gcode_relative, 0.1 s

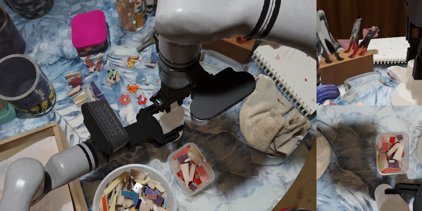R 351 -51 192, 0 0 -100, -19 98 0, 21. L 349 -48 100, 18 -89 -42, -98 -20 0, 52. Camera 147 58 797, 32 -13 -94, -36 -93 0

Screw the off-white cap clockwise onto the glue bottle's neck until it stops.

T1 G91 G1 X-0.2 Y-0.1 Z-2.9 A0.0 B0.0 C0.0 S0.0
T2 G91 G1 X0.0 Y0.0 Z0.0 A0.0 B0.0 C0.0 S42.1
